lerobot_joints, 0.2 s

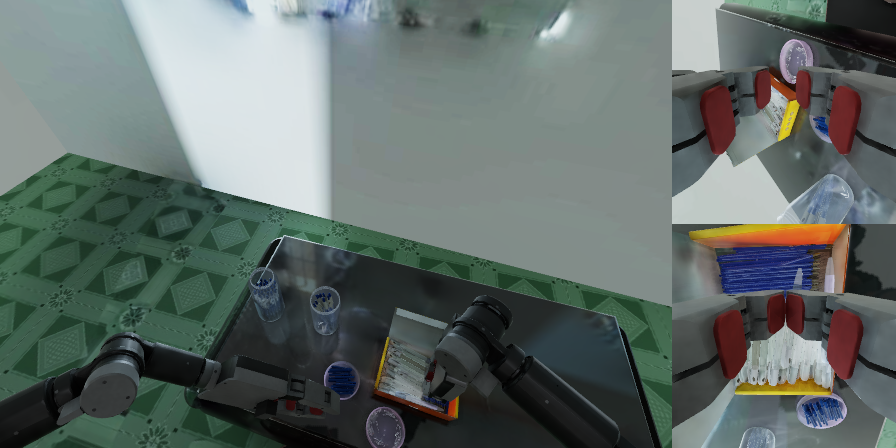R joints -87 104 -135 83 -9 -94 -23, 332 -243 50, 4 0 -100, -92 40 -3, 12. L joints -89 -73 146 -105 -42 51 135, 251 12 158, -3 -77 -64, 2 64 -77, 32. Torso joints 12. Base. Camera 81 0 927, 67 0 -74, 1 -100 1
{"right_j1.pos": -86.7, "right_j2.pos": 104.4, "right_j3.pos": -134.7, "right_j4.pos": 83.4, "right_j5.pos": -9.5, "right_j6.pos": -94.5, "right_j7.pos": -23.3, "right_grip.pos": 11, "left_j1.pos": -88.5, "left_j2.pos": -73.4, "left_j3.pos": 146.0, "left_j4.pos": -104.9, "left_j5.pos": -42.5, "left_j6.pos": 51.2, "left_j7.pos": 135.3, "left_grip.pos": 30, "t1.pos": 12.2, "forward.pos": 0.0, "left.pos": 0.0, "turn_left.pos": 0.0}

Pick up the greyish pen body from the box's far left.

{"right_j1.pos": -87.1, "right_j2.pos": 105.2, "right_j3.pos": -135.9, "right_j4.pos": 82.8, "right_j5.pos": -11.4, "right_j6.pos": -93.2, "right_j7.pos": -21.6, "right_grip.pos": 12, "left_j1.pos": -88.5, "left_j2.pos": -73.4, "left_j3.pos": 146.0, "left_j4.pos": -104.9, "left_j5.pos": -42.5, "left_j6.pos": 51.2, "left_j7.pos": 135.3, "left_grip.pos": 32, "t1.pos": 12.2, "forward.pos": 0.0, "left.pos": 0.0, "turn_left.pos": 0.0}
